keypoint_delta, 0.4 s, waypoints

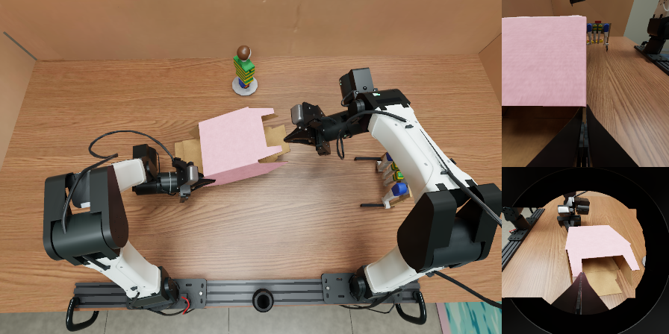R 92 600 293, -85 53 -2, -3 -1 100, 0. L -111 725 229, 95 29 15, 16 1 -99, 3. Camera 784, 0 94 35, 100 0 0

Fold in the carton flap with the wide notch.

R496501498497494494496494494 L500500500499500504501500495
